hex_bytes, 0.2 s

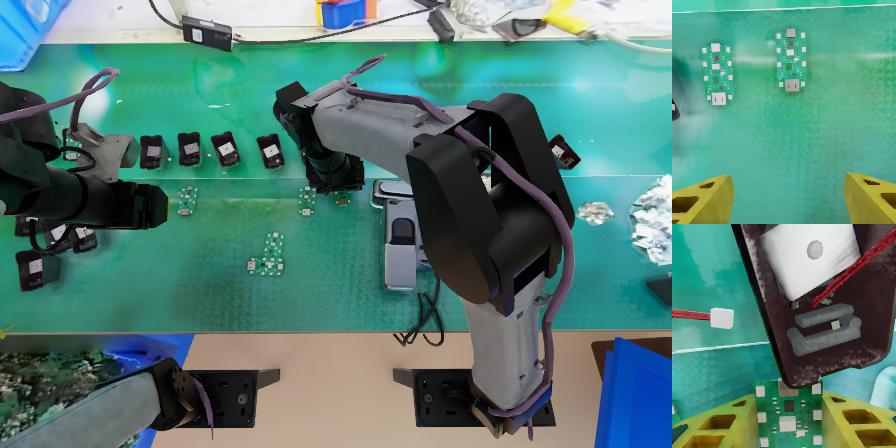R 11 538 316, 18 96 19, 98 -19 1, 30. L -310 434 211, 0 95 33, 100 0 0, 57. Camera 561, 0 92 40, 100 0 0

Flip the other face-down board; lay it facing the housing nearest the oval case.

7F17FD81B7FB7F9815BE37C98738087DF7BA7F917A
